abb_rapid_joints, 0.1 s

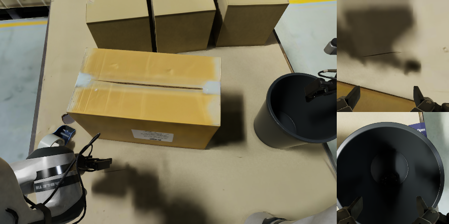R joints 33 -42 -53 -143 -38 111 14, 366 -513 297, 2 -6 -100, -20 -98 5, 89. L joints 22 0 -36 -165 -111 160 -72, 329 223 62, 27 -40 -88, 30 90 -32, 89. Camera 138 -9 864, 40 -5 -91, -13 -99 0
T_ROB_R: MoveAbsJ [33.0,-41.8,-52.8,-142.8,-37.8,111.0,13.8], vmax, fine, tool0;
T_ROB_R: g_MoveTo 88.7;
T_ROB_L: MoveAbsJ [21.8,-0.2,-36.3,-164.8,-111.4,159.9,-71.5], vmax, fine, tool0;
T_ROB_L: g_MoveTo 89.2;

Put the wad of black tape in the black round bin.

T_ROB_R: MoveAbsJ [33.6,-43.2,-53.4,-141.3,-36.0,109.7,11.6], vmax, fine, tool0;
T_ROB_R: g_MoveTo 89.1;
T_ROB_L: MoveAbsJ [21.8,0.6,-36.3,-164.3,-111.7,160.2,-70.9], vmax, fine, tool0;
T_ROB_L: g_MoveTo 89.1;
